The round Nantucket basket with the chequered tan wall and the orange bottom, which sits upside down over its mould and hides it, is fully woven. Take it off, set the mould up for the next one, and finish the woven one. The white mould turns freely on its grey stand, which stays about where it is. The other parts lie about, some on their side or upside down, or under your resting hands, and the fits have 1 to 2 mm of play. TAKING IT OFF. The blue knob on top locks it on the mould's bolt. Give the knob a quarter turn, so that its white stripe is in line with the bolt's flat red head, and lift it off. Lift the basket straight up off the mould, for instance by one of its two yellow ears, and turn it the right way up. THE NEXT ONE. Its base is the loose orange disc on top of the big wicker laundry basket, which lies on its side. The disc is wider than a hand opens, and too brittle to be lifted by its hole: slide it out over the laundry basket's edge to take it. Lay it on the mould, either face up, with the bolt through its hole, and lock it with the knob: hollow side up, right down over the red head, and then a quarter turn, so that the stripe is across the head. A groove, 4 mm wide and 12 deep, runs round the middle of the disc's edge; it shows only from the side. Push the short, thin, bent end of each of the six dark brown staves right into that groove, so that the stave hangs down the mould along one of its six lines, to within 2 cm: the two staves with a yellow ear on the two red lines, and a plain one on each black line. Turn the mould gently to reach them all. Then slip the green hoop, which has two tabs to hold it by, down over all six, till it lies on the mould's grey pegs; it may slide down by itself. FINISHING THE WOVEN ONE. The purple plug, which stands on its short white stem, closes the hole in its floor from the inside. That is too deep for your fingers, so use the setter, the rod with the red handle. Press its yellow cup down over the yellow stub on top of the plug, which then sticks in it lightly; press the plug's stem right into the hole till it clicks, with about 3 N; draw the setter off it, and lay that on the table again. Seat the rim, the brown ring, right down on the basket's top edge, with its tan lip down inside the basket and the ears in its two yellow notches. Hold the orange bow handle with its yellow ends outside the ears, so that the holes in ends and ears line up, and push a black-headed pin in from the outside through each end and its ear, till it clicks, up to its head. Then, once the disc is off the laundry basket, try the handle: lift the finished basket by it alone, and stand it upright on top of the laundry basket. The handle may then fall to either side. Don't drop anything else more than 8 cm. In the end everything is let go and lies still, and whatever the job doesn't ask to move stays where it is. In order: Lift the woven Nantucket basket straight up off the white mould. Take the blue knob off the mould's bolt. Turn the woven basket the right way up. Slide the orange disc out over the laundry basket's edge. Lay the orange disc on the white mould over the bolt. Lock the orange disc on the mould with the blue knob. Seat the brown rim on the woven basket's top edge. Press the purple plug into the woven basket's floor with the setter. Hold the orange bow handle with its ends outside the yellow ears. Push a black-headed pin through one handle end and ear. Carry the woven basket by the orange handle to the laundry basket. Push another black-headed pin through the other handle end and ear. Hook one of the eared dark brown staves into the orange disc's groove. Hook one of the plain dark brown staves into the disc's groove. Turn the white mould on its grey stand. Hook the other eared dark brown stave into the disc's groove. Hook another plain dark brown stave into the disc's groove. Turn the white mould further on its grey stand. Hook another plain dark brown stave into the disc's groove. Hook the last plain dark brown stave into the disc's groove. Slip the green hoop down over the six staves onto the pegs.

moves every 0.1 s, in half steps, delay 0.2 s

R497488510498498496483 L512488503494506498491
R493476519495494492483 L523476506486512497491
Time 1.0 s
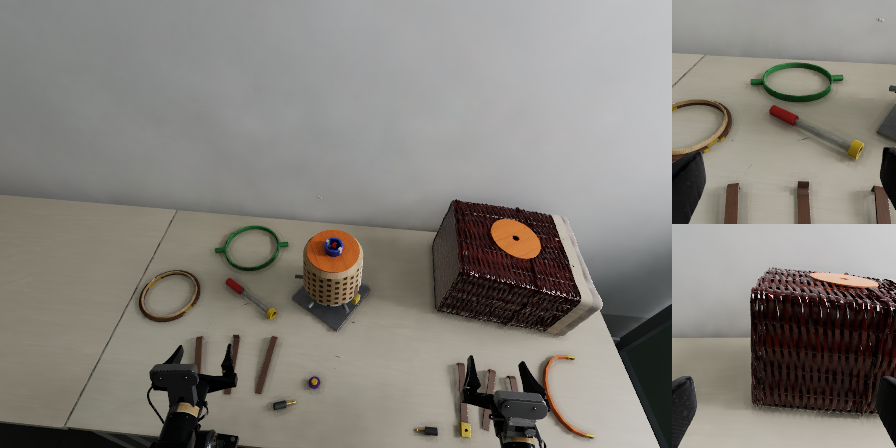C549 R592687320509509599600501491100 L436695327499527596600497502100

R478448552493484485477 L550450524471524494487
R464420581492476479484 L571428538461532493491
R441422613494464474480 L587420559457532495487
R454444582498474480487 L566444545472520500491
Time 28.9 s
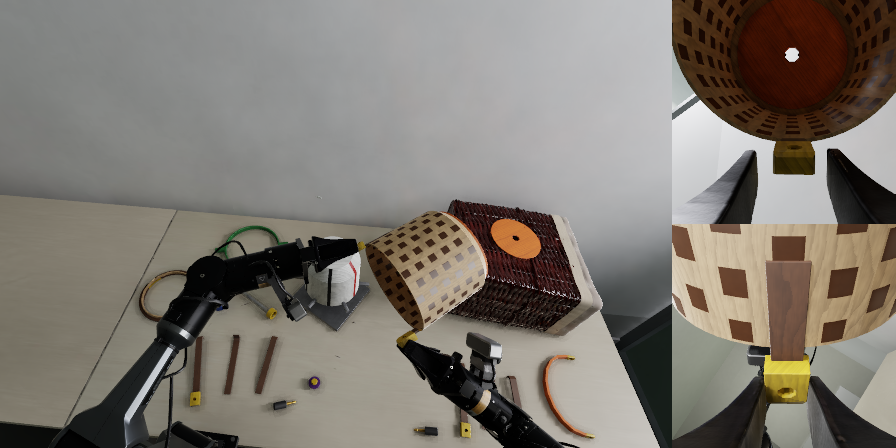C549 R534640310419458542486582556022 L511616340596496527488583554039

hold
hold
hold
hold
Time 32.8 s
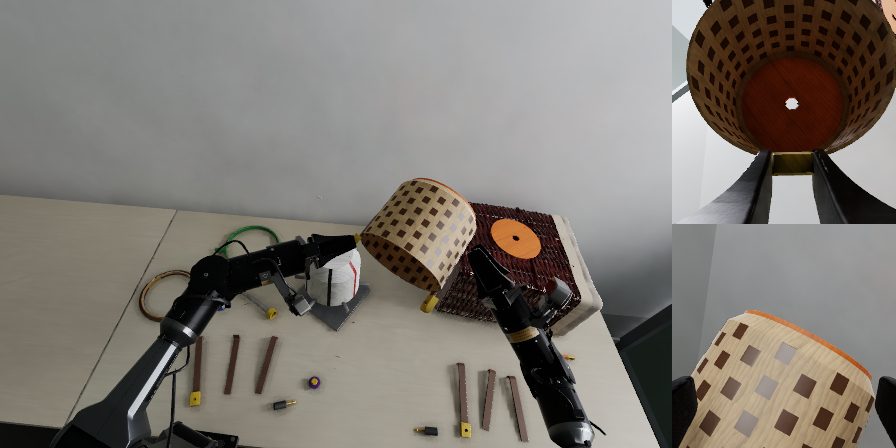C549 R567619343454456578543565562099 L511619344594498533484584552022

R630498642475564492500 L496494502
R634510640469564492500 L508492501497498492490
R636522640465562491500 L520490500491498485490
R637532632461560489500 L539498505476492474490
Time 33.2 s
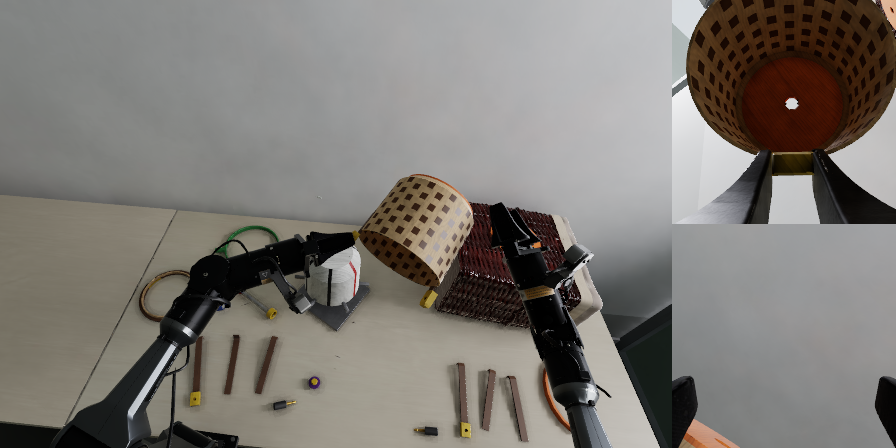C549 R583613363477462590565563543099 L510618346594497535483584552022

R639546629457556489500 L555512508463488467490
R636566626451552490500 L560544517447482470490
R634580622447548488500 L556572524436476477490
R625600614441542489500 L546604524429474492490
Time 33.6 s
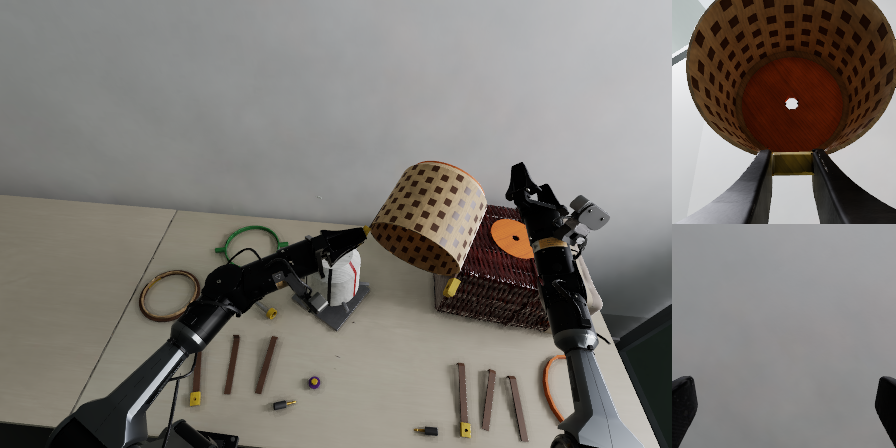C549 R603613384504477597579560511099 L516616346590487541495591541022

R619614609437536489500 L537624517428476504490
R606632600433528489500 L528634504429482512490
R598646593429520490500 L521638492431484518490
R579664582425506494500 L513636481433488519490
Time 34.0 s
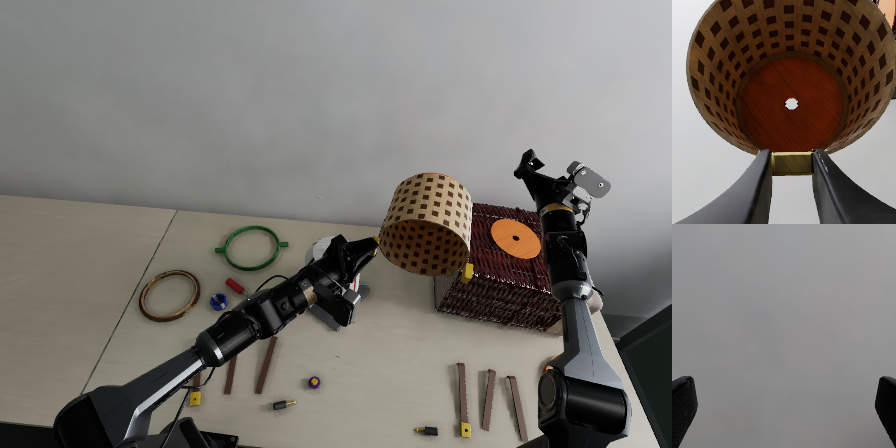C549 R622624404524502597584549478099 L522632350580503559496600500022

R562674573423496496500 L504632474435490521490
R539686561423482496500 L497628466435494521490
R522692548425472496500 L491622461437496521490
R502690530431460495500 L485614459435498519490
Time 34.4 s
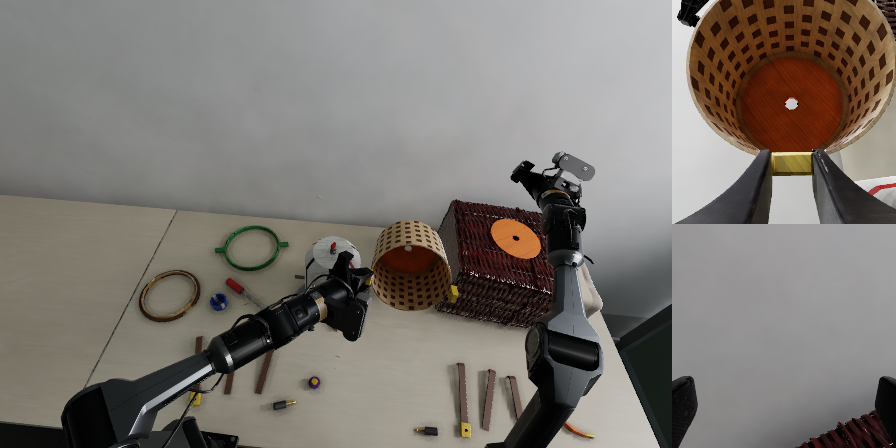C549 R633646420527534590587531462099 L521655348571538560487590459022

R487686515436454497500 L479606460435496517490
R482650501450458500500 L473594462435494515490
R481616489460466501500 L467584466435490511490
R487568485474480504500 L464568471434488507490
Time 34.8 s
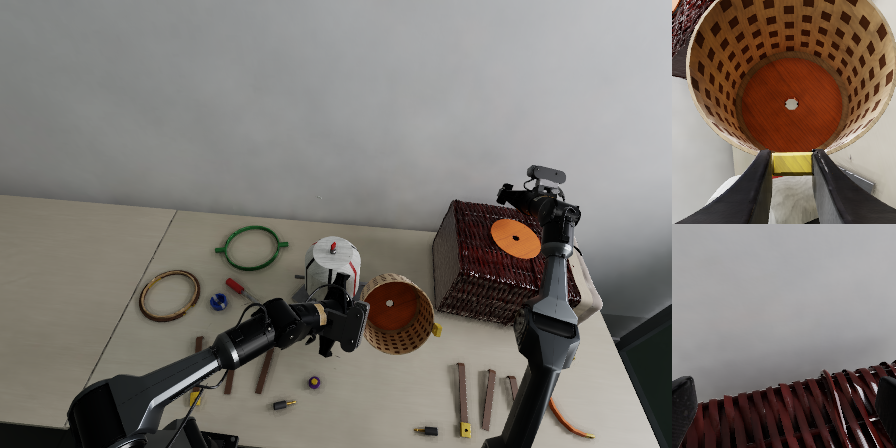C549 R634673427511561578596515475099 L517674339562568539478563426022

R495536484484492505500 L462558475434488503490
R499522484489500507500 L464544479438486497490
R503520486491502507500 L467532483439486495490
R503520486491502507500 L475522490453488494490
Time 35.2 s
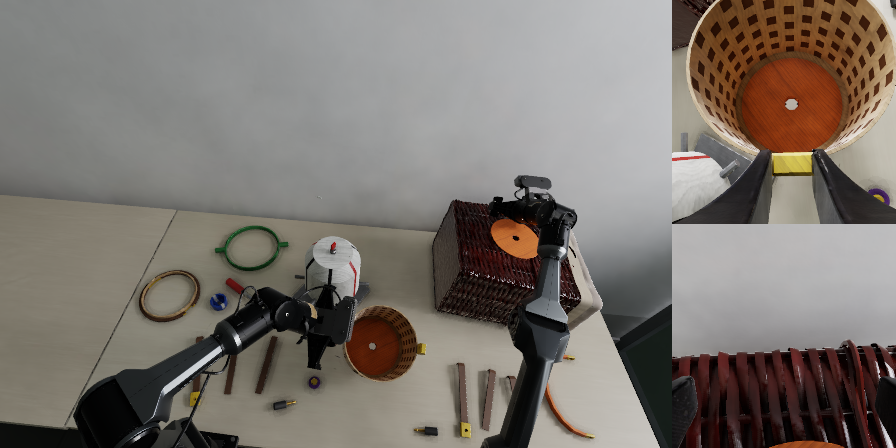C549 R631682427502568573599511487099 L510685333557581513483527405022

R503518486491504507500 L479518494465490495490
R503512488493504507500 L490514499482494497490
R501506490494502504500 L494514502492498501490
R500502494 L496526502
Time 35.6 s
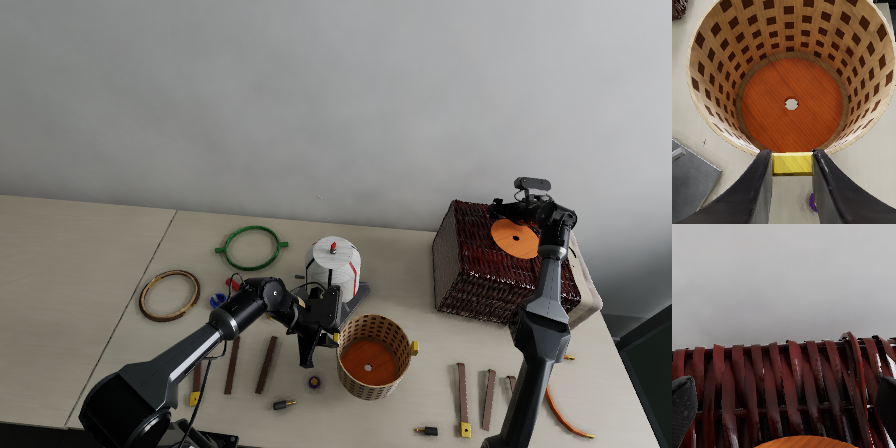C549 R631684426502570571598512486099 L506686330561579496490503401022

L496536502
L498552502
L498566506
L499564508
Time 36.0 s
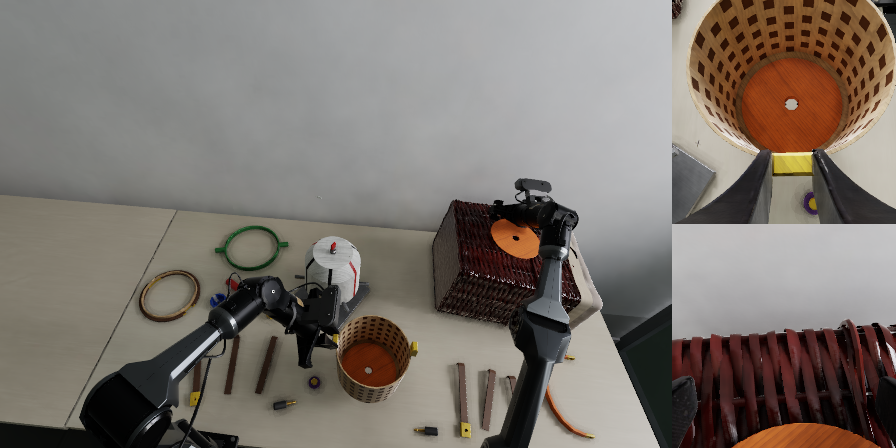C549 R631685425501572569598513486099 L506687330561579494490501401022

L497554508
R500504500 L496538506
R500506500 L496526504
R500506500 L496520504
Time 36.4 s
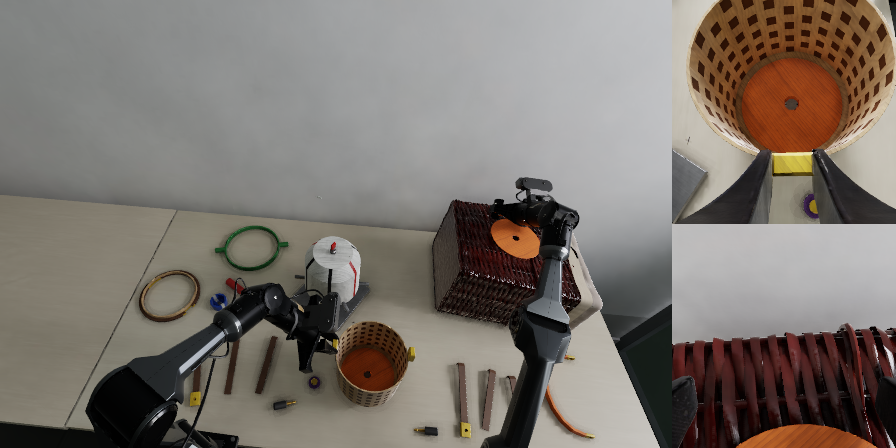C549 R631684425501571570598513485099 L506694330561579494490500401022

L496520504
L496520504
R502496502 L496520504
R500496502 L496518502
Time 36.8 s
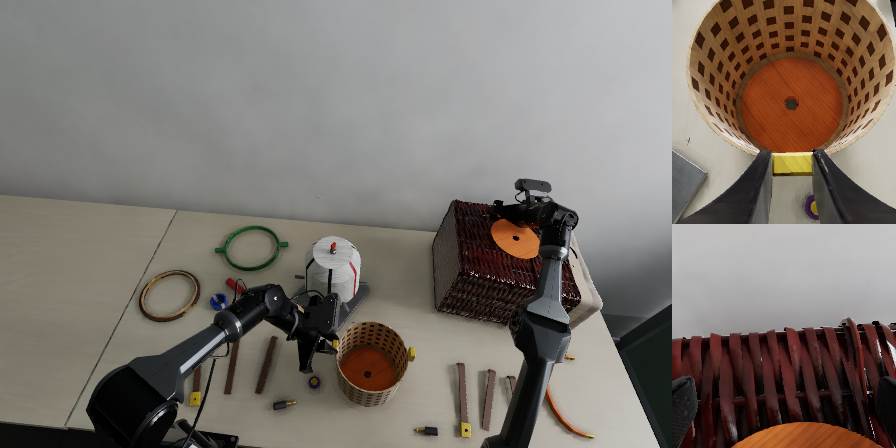C549 R631685425501572569598513485099 L506694330561579494490501401022

R502494502 L498512500
L498506500
hold
R500508498
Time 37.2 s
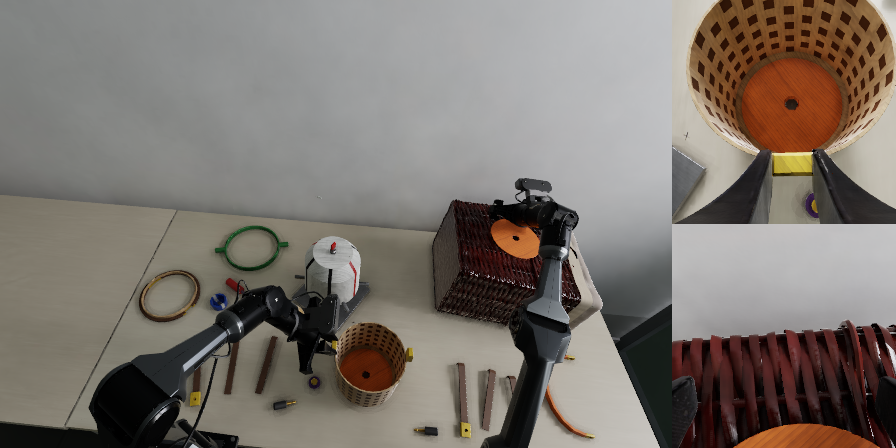C549 R631684425501571570598513485099 L505697331561579494491500400022

R500514498
R500512498
R500510498
R500508498
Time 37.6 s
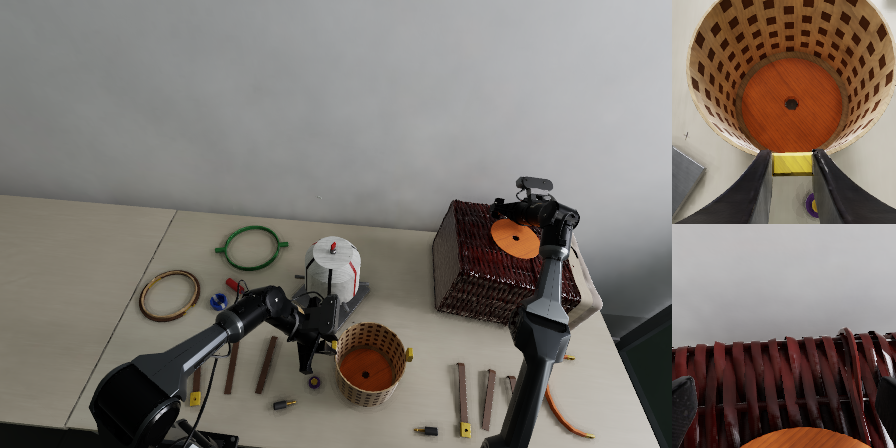C549 R631683425501571571598513486099 L505697331560579494491500400022

hold
R502492500
R502484502
R502482502
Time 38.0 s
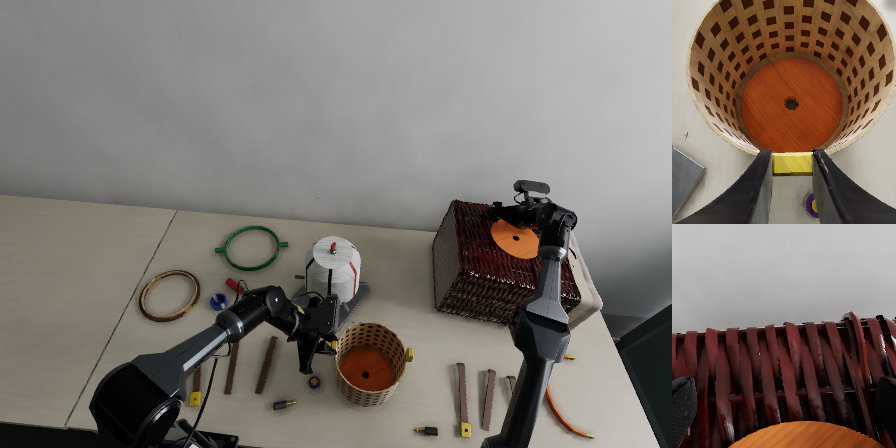C549 R631687425500573568598514485099 L505697331560579494491500400022

R500488502
R500490502
R500498500
hold
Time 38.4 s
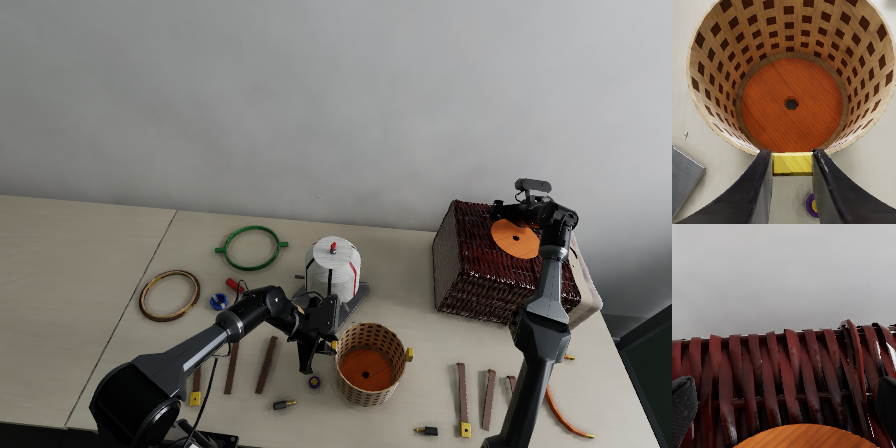C549 R631685425501572570598513485099 L505697331560579494491500400022

R500506500
R500506500
hold
hold
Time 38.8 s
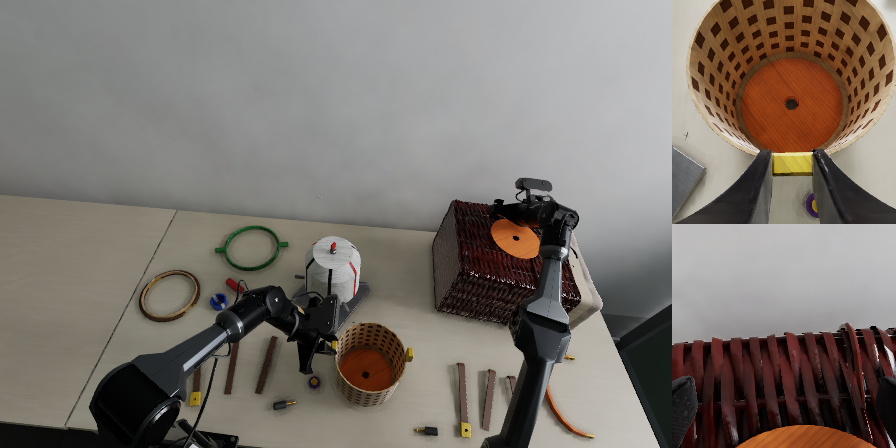C549 R631684425501571570598513485099 L505697331560579494491500400022

L500502500
L500506500
L502510500
L502514500498498500490
L502512502
L504512502
L504512502
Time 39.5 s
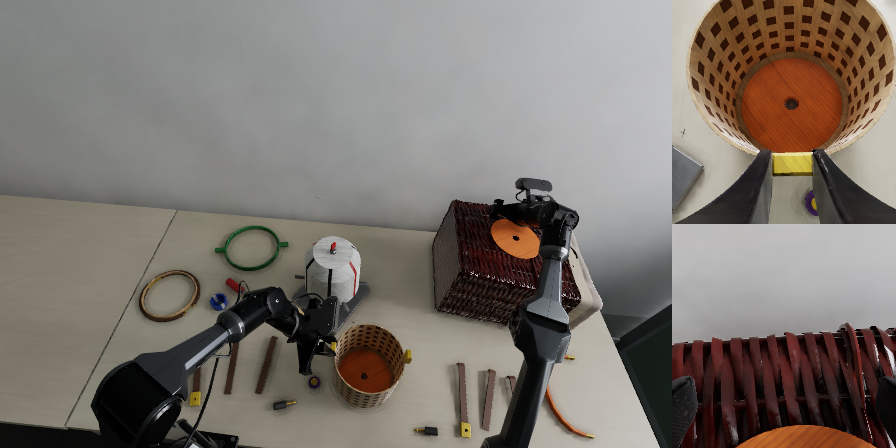C549 R631684425501571570598513485099 L505699331560580494490500400022

L504512502
L502514500
L500500500500500500490
hold
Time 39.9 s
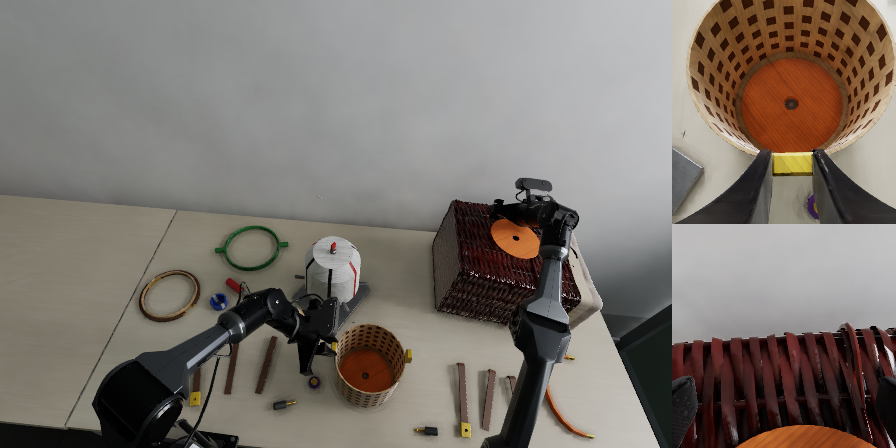C549 R631684425501571570598513485099 L505699331561579495491500400022

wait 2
R500504498
R502508498500498500500
R504510494502496498500
R505502490506494496500
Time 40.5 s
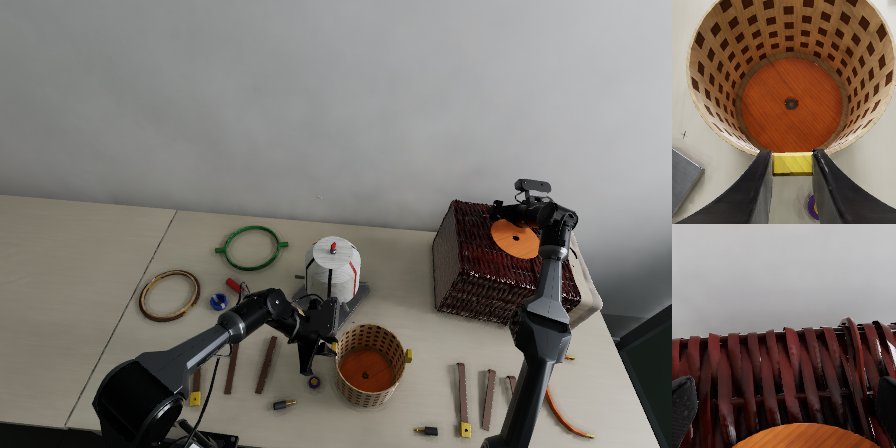C549 R631686425501573569598513485099 L505699331561579495491501400022

R505504488506494498500
R503508490504496500500
R502506494
R500506496
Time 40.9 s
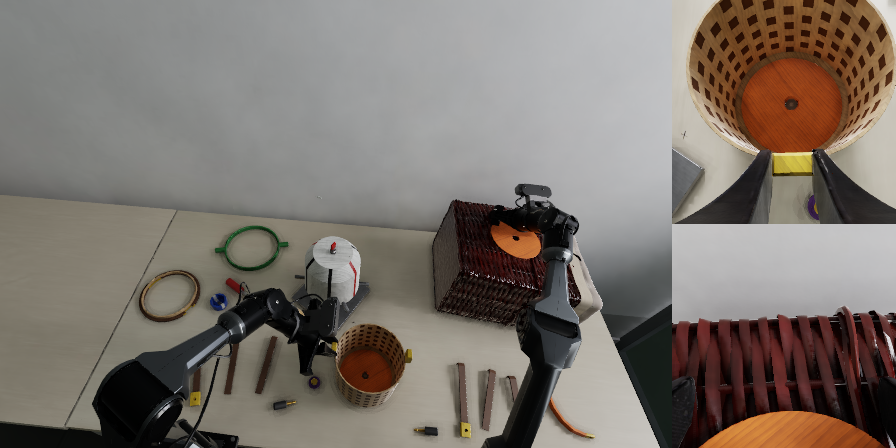C549 R632688423500571570599512488100 L505699331561579495491501400022

R498506494
R495508490496498502500
R495510482490498503500
R494512474486498503500
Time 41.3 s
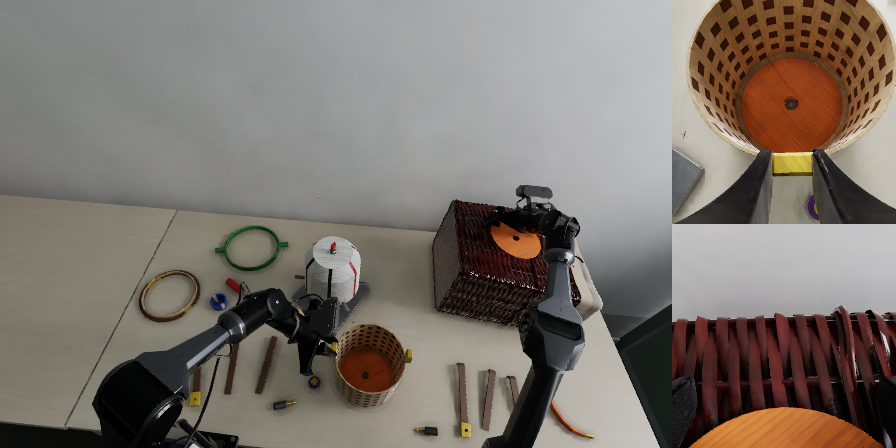C549 R633688423500570571599512488100 L505699331561579495491501400022

R491514459480496504500
R488514447474496504500
R487516435472496504500
R488518429470496504500
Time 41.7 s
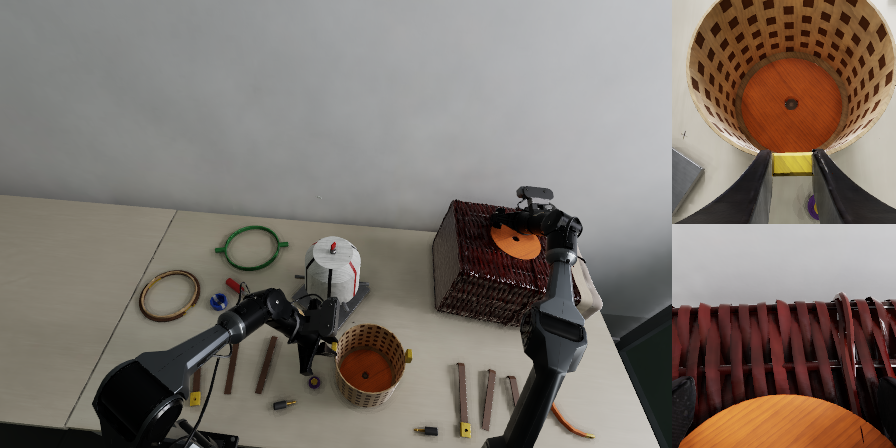C549 R632688420499573568599512489100 L505699331561579495491501400022

R488518427472498504500
R488520427474498504500
R488520427476498504500
R488520427478498504500
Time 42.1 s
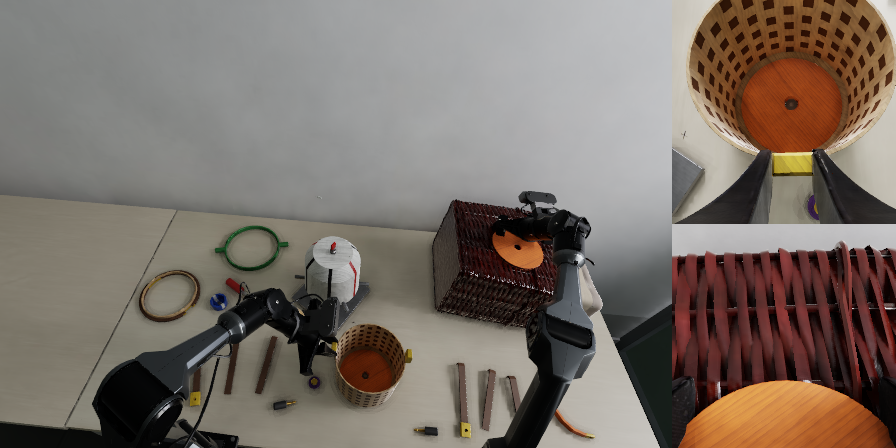C549 R631687410497580560599512489100 L505699331561579495491501400022

R488520429478498504500
R489520433480496502500
R490520445484496501500
R492520450484496501500
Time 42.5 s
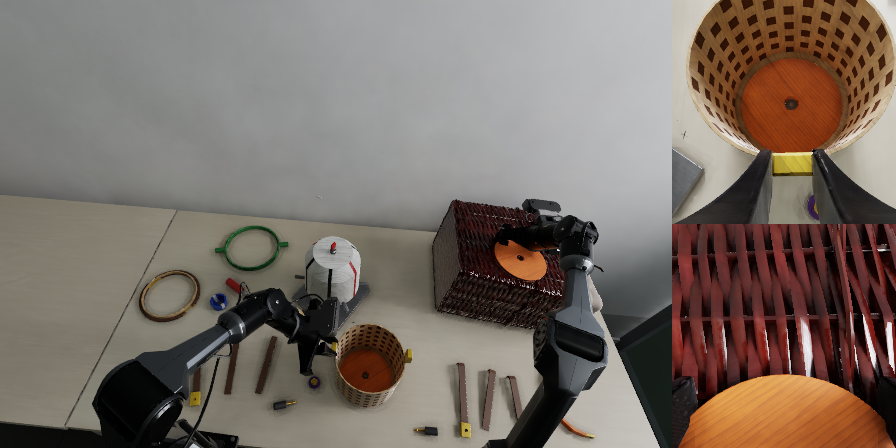C549 R630687401496584554598513487100 L505699331561579495491501400022

R493520458486496501500
R493522460486496501500
R493522462486496501500
R493522466488496501500
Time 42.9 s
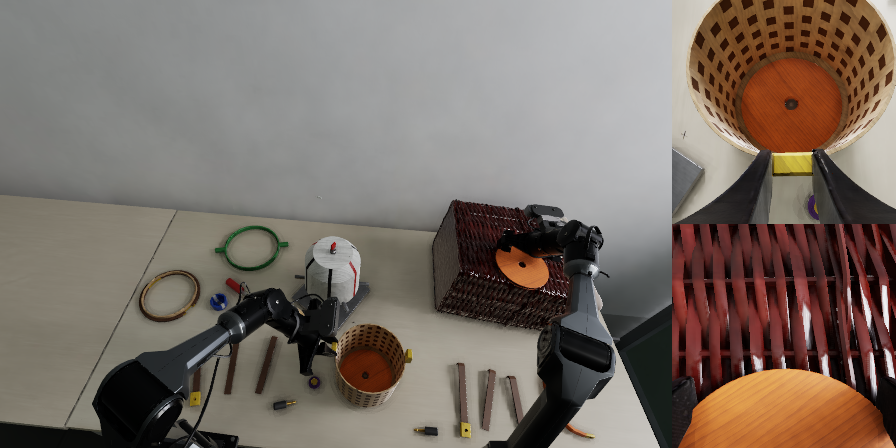C549 R629687395496585552598513487100 L505699331561579495491501400022

R493522466488496501500
R493524466488496501500
R494524470488496503500
R494526476488496503500
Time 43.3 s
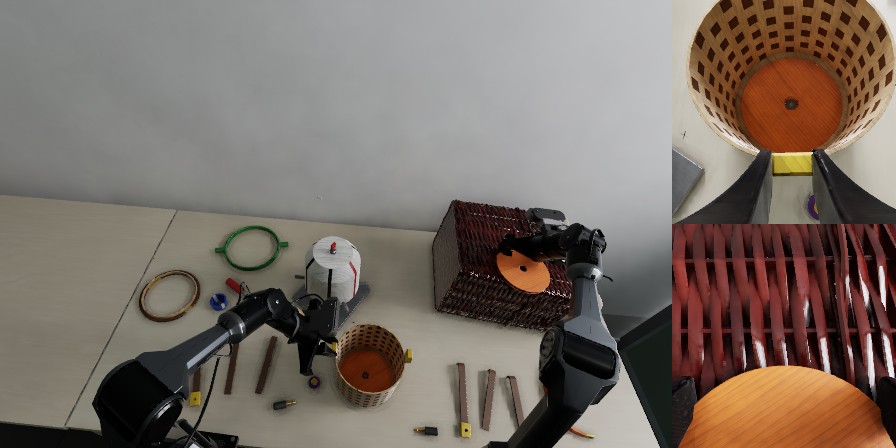C549 R629686392496586551598512487100 L505699331561579495491501400022

R492524481488496503500
R493524483488496501500
R495524482488496501500
R495524484488496503500
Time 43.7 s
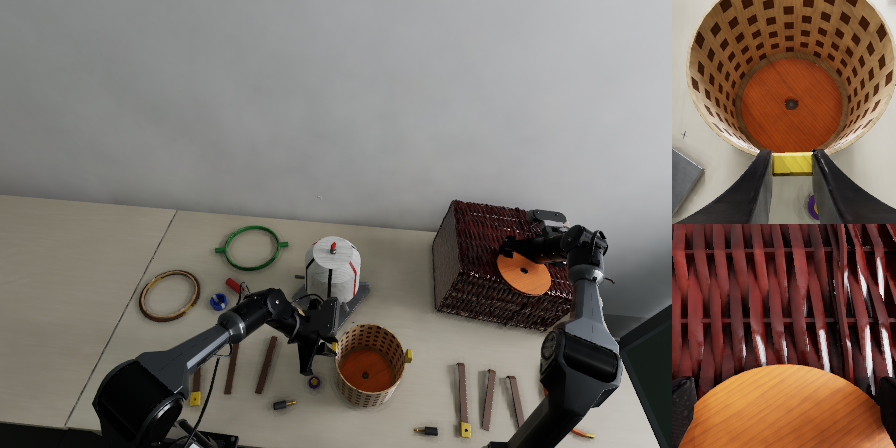C549 R629686391496586551598512487100 L505699331561579495491501400022

R495524484490496503500
R495522486490496501500
R495522486490496501500
R495522488490496503500
R495520488490496503500
R495520482490496501500
R492520479490496501500
R492522475490496503500
R494522472492498503500
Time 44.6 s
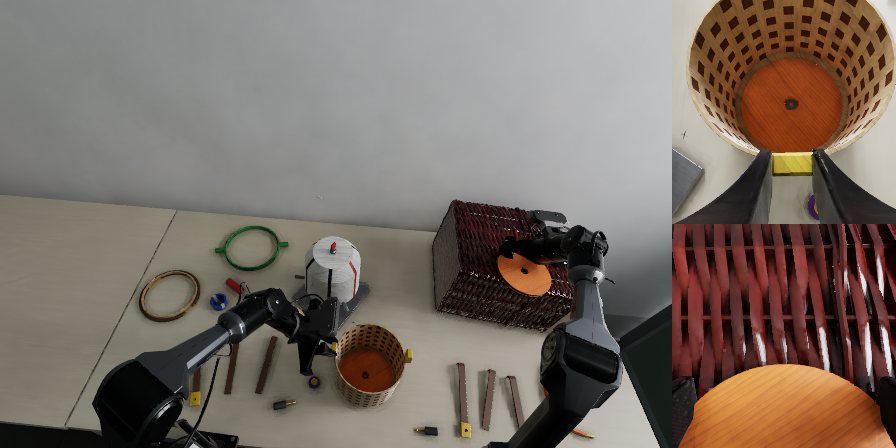C549 R629686390496586550598512487100 L505699331561579495491501400022

R494522478492498503500
R495522486492498503500
R495520490492498503500
R495522490492498503500
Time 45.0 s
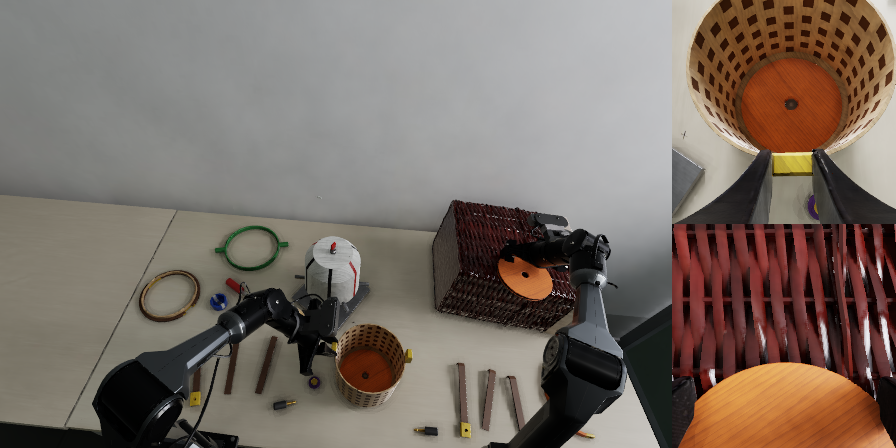C549 R628686387496587550598512487100 L505699331561579495491501400022

R495522492492498503500
R495520492492498503500
R495520492492498503500
R495520492492498503500
R498502498500498500500 L500500500500500500519
R500484506510500499500 L500500500500500500519
R501468512520500498500 L494494500500500500515
R502452520530500496500 L488486501
R502446522530500496500 L478470500
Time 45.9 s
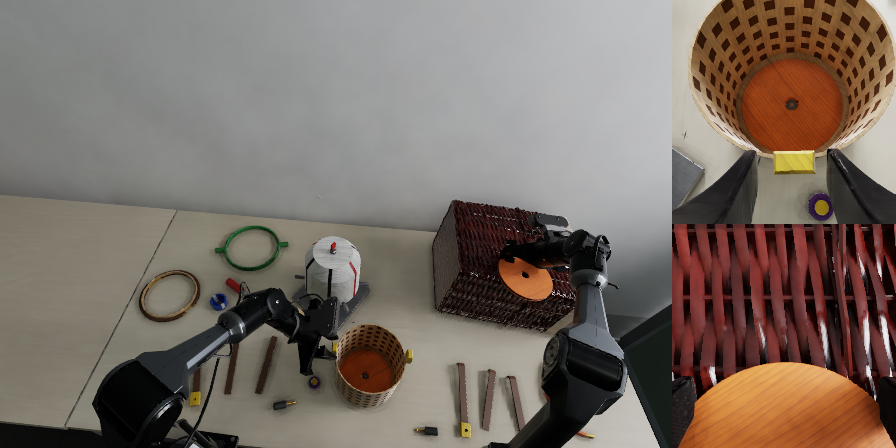C549 R628686387496587550598512487100 L505699331561579495491501400038

R504440526532502495500 L468456499
R506442524526504496500 L469456494
R506450520522504496500 L473464494
R500448504519502490492 L483480493
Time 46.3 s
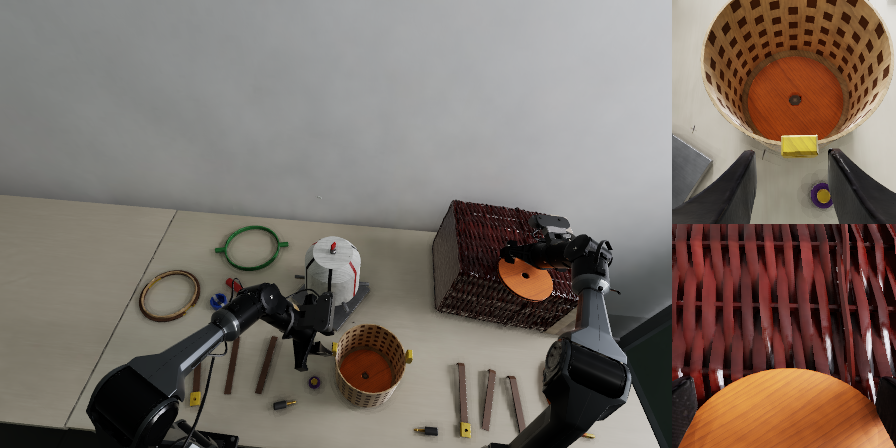C549 R628684388495582557599512490100 L502695332561579495491502400040

R495442492519500486492 L491488493
R485428467524494472487 L488502505500490502500
R478418446527490460490 L481512518502480504500
R476418426530486445486 L458532548505456508508
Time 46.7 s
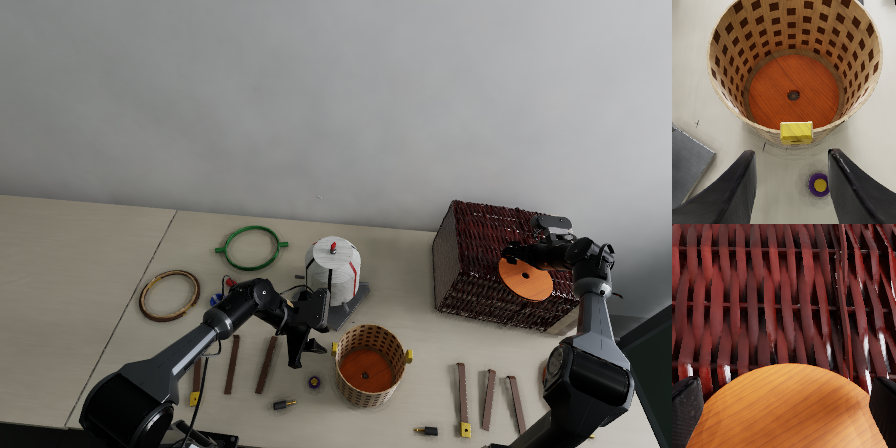C549 R627682385497581559599510491090 L500692332560580495491501400040

R475422416531482437490 L435550571509436511508
R481438417531482433484 L415560589511420511508
R488450421531482431488 L401562596515414511505
R495462432529482432483 L387560597519412507508
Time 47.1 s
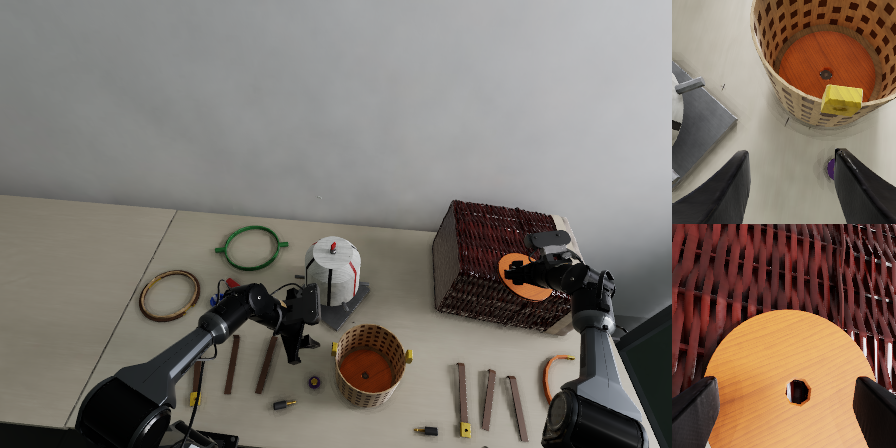C549 R622675370511574567599485500071 L493698339555583511514504401048

R499470440528482430488 L379556596520410504506
R502476452528482430483 L369554591524412500507
R505480461528482430488 L362552587526412498505
R504482474528482430484 L354554576528414494505
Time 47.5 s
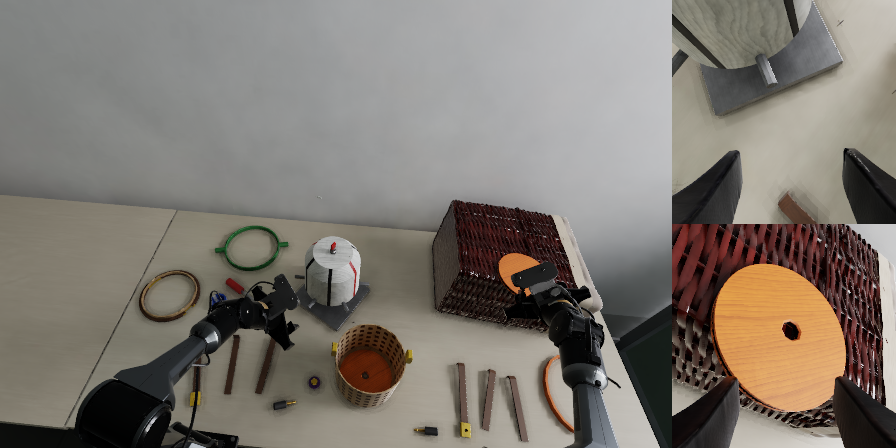C549 R621677356527561574587451509049 L475708355538582543559515420058

R505482482528480430488 L351552566529416490500
R504484494528478430494 L348554552533420483500
R502486502528478430500 L353554542534424475500
R497488510531476433500 L367554523534430467500
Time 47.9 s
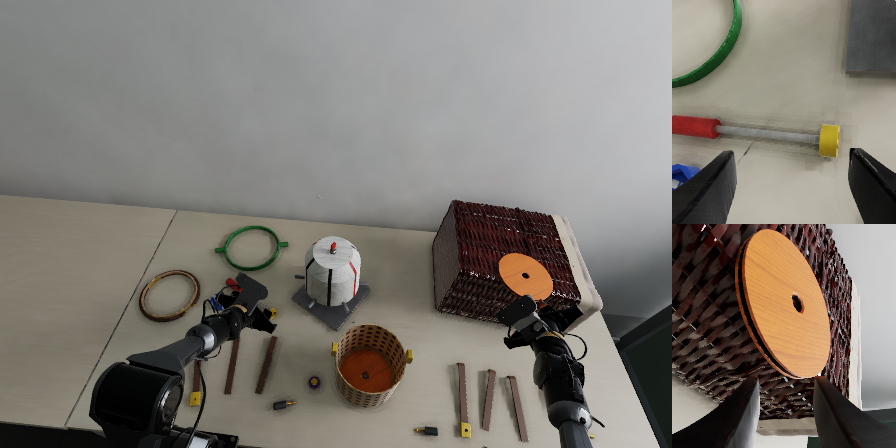C549 R621682349536544582562423515029 L452718367511574567589522461063

R493494517531474435500 L378554510533436461500
R492498523532474447500 L411542497527452466500
R490496525533474455500 L441530493522468472500
R492486521530478470500 L471512492515484483500
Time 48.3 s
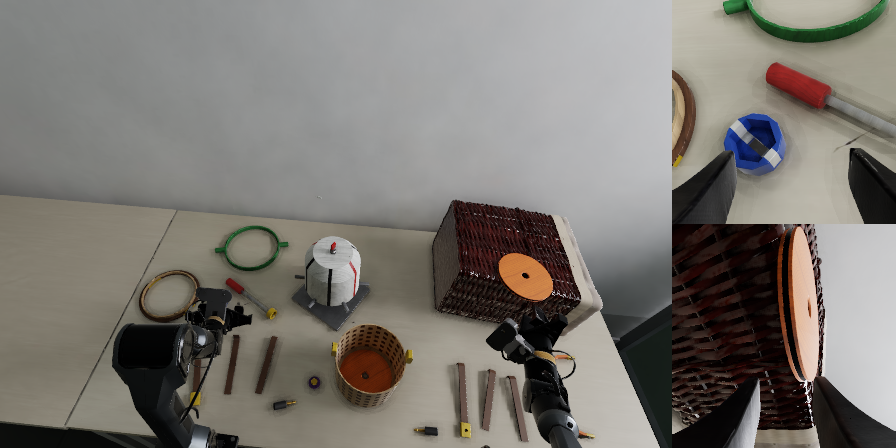C549 R621688348536524590530405514029 L429728371492562578600509503063

R495480514528484478500 L490504495507492491500
R497472512523490488500 L500500494
R499470508517496493500 L502502494
R501468508514498497500 L499502492
